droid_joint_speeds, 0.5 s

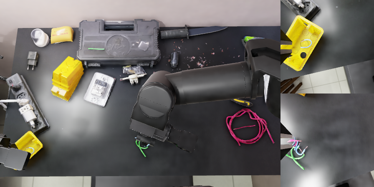R joints -77 -18 107 -104 56 -61 53, 243 -22 79, 0 0 -100, -93 37 0, 12. L joints 83 68 46 -132 -25 12 -60, 191 411 99, 0 0 -100, -97 26 0, 8. Camera 150 6 862, 28 0 -96, -1 -100 0

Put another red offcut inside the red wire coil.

[0.17, 0.02, 0.06, 0.16, 0.32, 0.07, -0.19, 0.88, 0.00, 0.00, 0.00, 0.00, 0.00, 0.00, 0.00, 0.92]
